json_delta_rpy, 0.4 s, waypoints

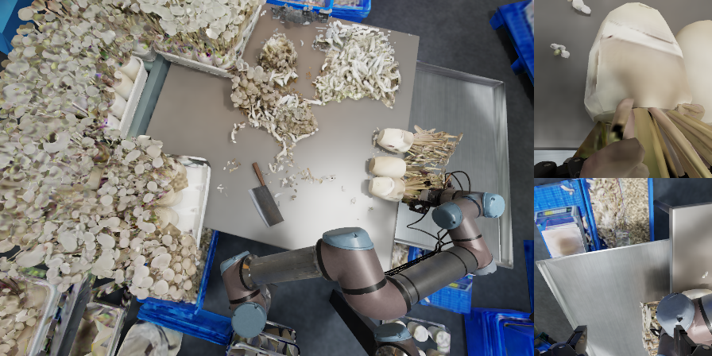R 370 -358 428, 49 -1 -87, 0 100 -1, 87. L 664 -149 45, 10 33 -94, 97 18 17, 68. Camera 334 371 1026, 16 8 -98, 38 -92 -1

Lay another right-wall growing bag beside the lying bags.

{"left": {"position": {"x": -3.4, "y": -8.5, "z": 16.0}, "rotation": {"roll": 0.4, "pitch": -0.2, "yaw": 0.0}, "grip": 1.00}}
